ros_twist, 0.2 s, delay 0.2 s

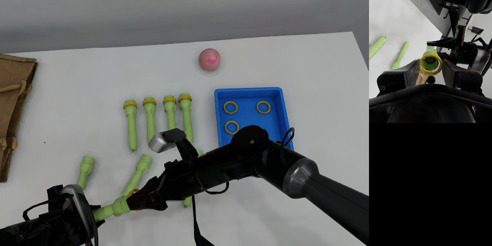R 243 89 226, -18 87 -46, -40 36 84, 39. L 222 185 175, 28 -46 -84, 95 29 15, 22. Camera 166 18 747, 38 -4 -92, -8 -100 0

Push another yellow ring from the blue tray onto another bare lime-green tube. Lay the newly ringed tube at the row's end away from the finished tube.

right_twist: {linear: {x: -0.001, y: 0.009, z: -0.007}, angular: {x: 0.00, y: 0.00, z: 0.00}}
right_gripper: {position: 0.000}
left_twist: {linear: {x: 0.000, y: 0.000, z: 0.000}, angular: {x: 0.00, y: 0.00, z: 0.00}}
left_gripper: {position: 0.000}
